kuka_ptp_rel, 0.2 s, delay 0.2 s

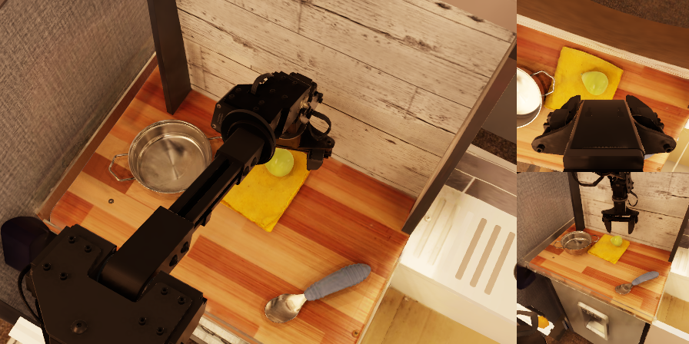R joints 2 21 5 1 57 -18, 382 15 83, 11 2 -99, 34 -94 2, 51. Camera 93 -120 769, 34 20 -92, 51 -86 0

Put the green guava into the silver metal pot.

PTP_REL {A1 0.05, A2 1.27, A3 -1.03, A4 0.69, A5 0.19, A6 -4.23}
